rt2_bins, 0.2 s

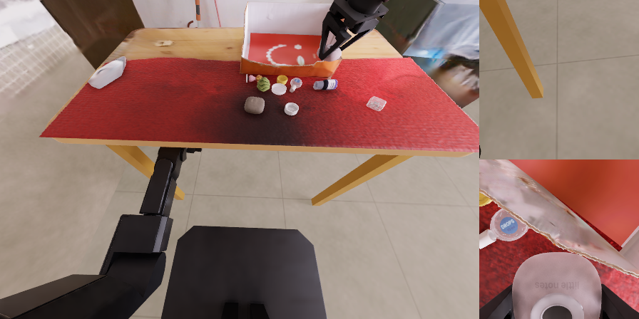R 652 -189 95, 18 11 -98, 55 -83 0, 50. L 618 257 -210, 87 6 -50, -2 -99 -15, 99. Base. Camera 219 23 286, 50 2 -86, 4 -100 0

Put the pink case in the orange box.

0 150 135 127 128 128 106 157 128 128 128 128 128 128 2 128 128 128
